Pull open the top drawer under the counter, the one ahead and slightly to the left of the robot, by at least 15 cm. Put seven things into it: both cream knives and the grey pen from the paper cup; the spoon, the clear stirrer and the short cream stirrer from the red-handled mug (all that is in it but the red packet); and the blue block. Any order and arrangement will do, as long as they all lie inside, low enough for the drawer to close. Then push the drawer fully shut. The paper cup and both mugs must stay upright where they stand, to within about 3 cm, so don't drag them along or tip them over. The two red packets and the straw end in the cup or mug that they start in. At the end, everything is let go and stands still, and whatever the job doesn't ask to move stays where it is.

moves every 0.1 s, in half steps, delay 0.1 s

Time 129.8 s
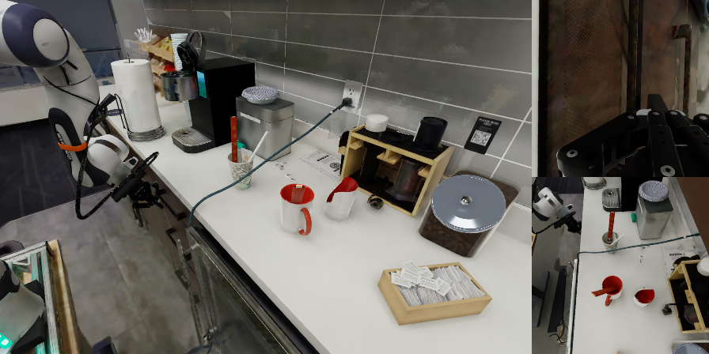C534 R399663445559580508436553444000e377506384

R426384433488504514500
R427356431480504521500
R432338432476502524540
R439330434475502527540
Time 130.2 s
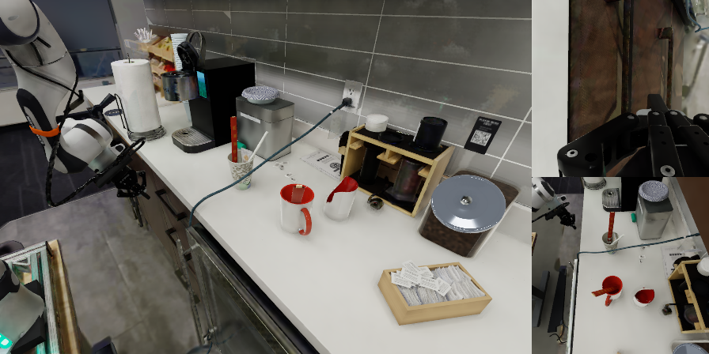C534 R389644442553585503432544441003e373495372

R448348435478502524540
R451368440480500523540
R458406448483500520540
R465436457487500517540
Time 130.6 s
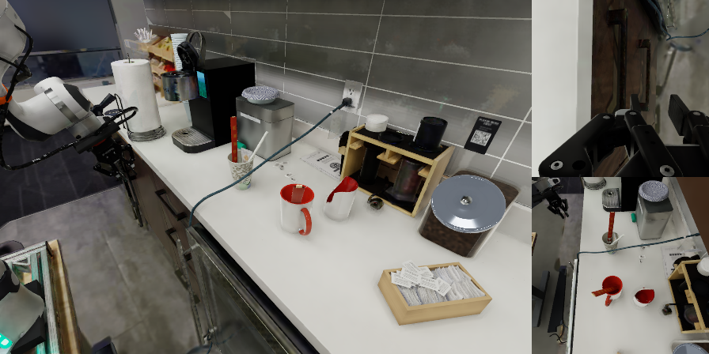C534 R383620437545589495429533438042e367484353

R474474466490502514540
R481500473493502511536
R483516478495504510527
R484522482495504510517
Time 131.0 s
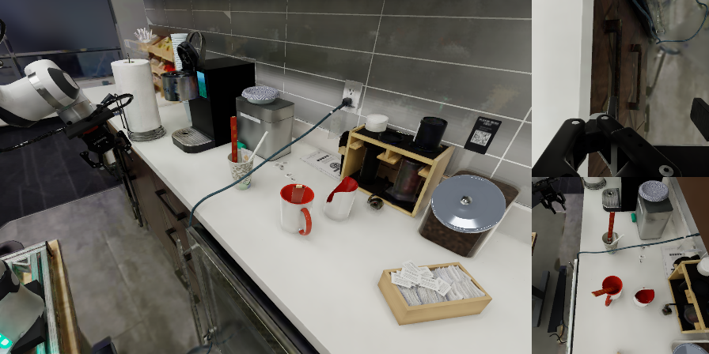C534 R382614434544590493429530436081e365481346

R484520484497504509507
R484518488496504508500
R487516492498502507500
R489512497
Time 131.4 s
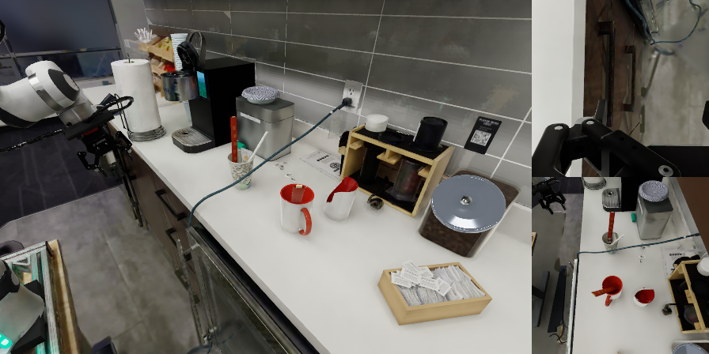C534 R381615433541591491427527437088e365481346

R494510500
R495508504
R497506505
R497504505
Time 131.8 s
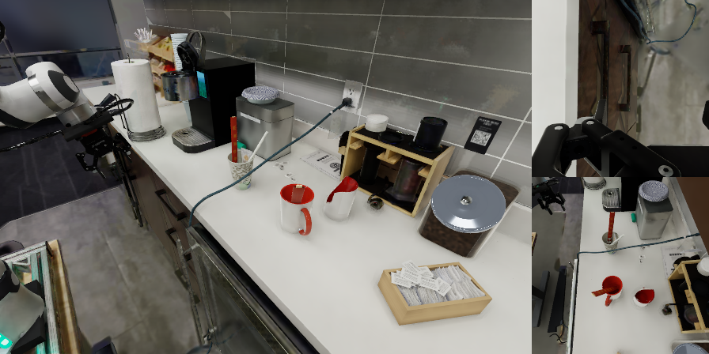C534 R380616432540591490427526437088e365481346

R499502504
hold
hold
hold
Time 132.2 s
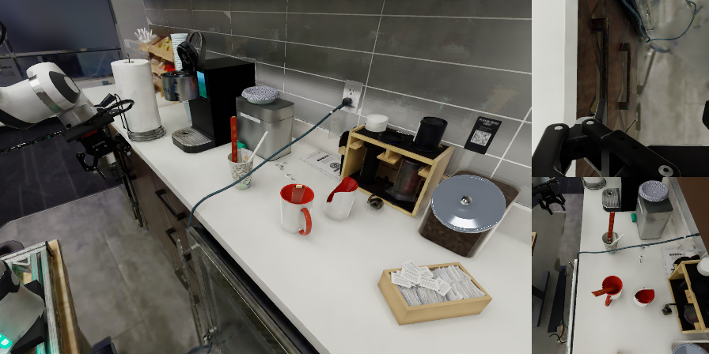C534 R380616432540591491427525437088e365481346

hold
hold
hold
hold
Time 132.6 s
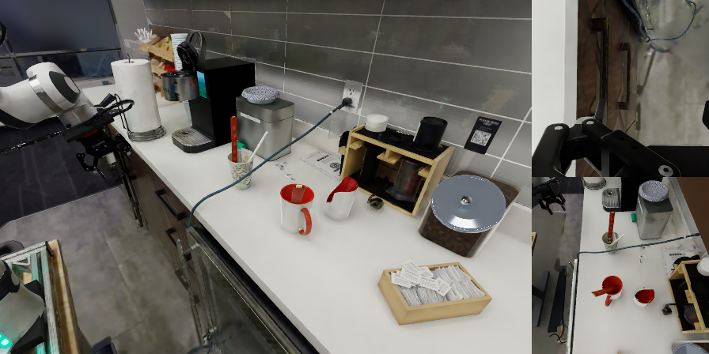C534 R380616432540591491427525437088e365481346

hold
hold
hold
hold
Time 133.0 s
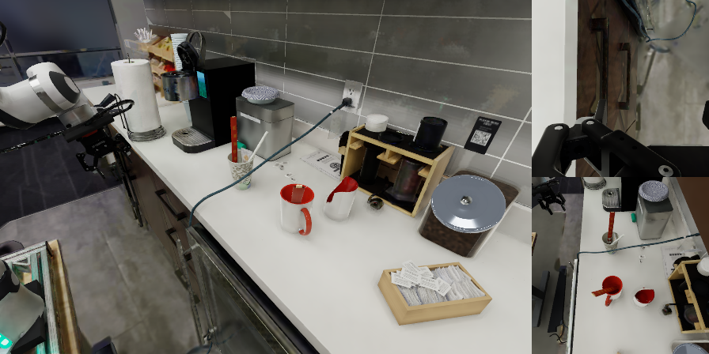C534 R380616432540591491427525437088e365481346

hold
hold
hold
hold
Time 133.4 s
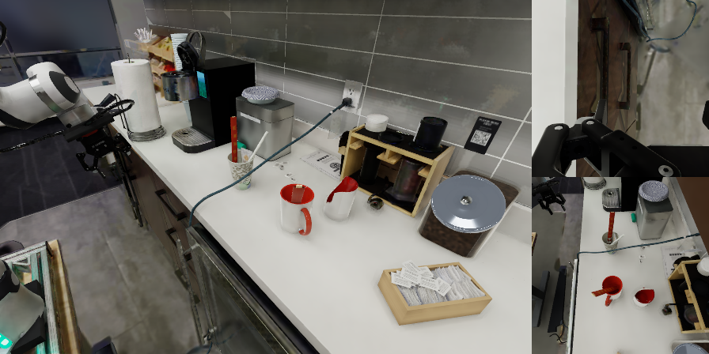C534 R380616433540591491427526437088e365481346

done
